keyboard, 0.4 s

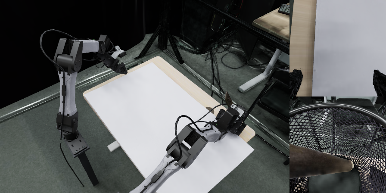R 467 914 645, 64 46 61, 69 -1 -72, 93. L -136 853 951, 62 78 10, 55 -35 -76, 94. Camera 953, 0 75 66, 100 0 0

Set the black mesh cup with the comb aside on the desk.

R> a7 r5 s7 L> a4 r2 s3 q1 l1 x40
